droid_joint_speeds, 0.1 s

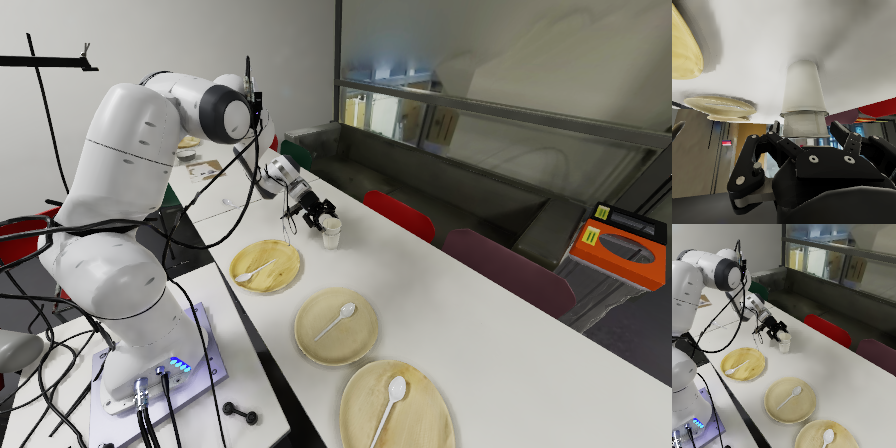R joints 21 38 10 -106 -65 107 144, 583 117 104, 25 -79 -56, 95 30 0, 88. Camera 152 -455 681, 49 62 -62, 80 -60 2

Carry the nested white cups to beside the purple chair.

[0.15, 0.14, 0.03, 0.14, 0.07, -0.09, 0.07, 0.00]
